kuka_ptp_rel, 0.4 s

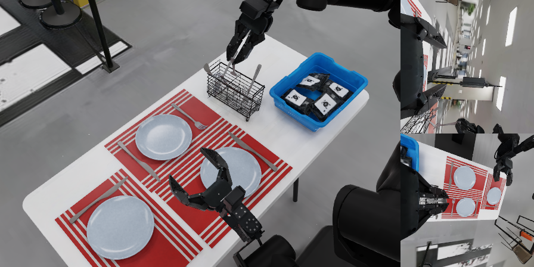R joints -87 -36 73 -91 -16 41 70, 567 -42 331, 15 45 -88, 96 14 23, 14. L joints 26 15 -2 -114 16 -21 6, 450 269 260, 97 2 23, -1 -99 11, 107. Camera 38 577 1059, 44 -40 -80, -68 -73 -1

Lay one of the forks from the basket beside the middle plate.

R: PTP_REL {A1 2.89, A2 -0.96, A3 3.51, A4 -10.58, A5 4.97, A6 -1.42, A7 -6.25}
R: GRIP(0.0)
L: PTP_REL {A1 -0.17, A2 2.63, A3 -1.52, A4 0.16, A5 0.76, A6 -0.74, A7 2.11}
